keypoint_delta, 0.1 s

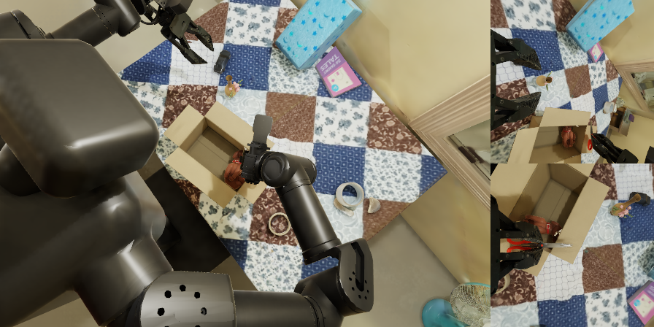R 33 924 189, 4 97 23, 98 1 -20, 10. L -122 870 533, 62 73 -28, -37 -4 -93, 48. Camera 1087, 0 98 19, 100 0 0

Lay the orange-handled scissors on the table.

R558499476515500500494499501 L500500500498500496502500505
